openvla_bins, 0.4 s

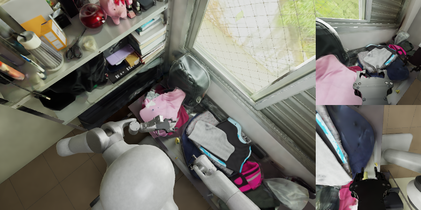R 224 367 973, -1 31 95, -77 60 -21, 36. L 105 126 967, 96 -5 28, 17 89 -43, 38. Camera 1201, 0 -31 -95

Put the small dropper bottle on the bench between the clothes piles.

136 128 122 128 135 146 132 118 94 119 122 131 120 136
